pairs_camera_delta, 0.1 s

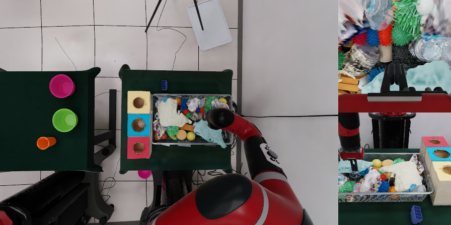R 237 22 938, -2 0 100, 100 4 1, 0. Camera 1036, 2 -1 -100

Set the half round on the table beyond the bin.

position x=-11 y=+1 z=+35 rotation rx=-0.3 ry=-0.2 rz=-0.3
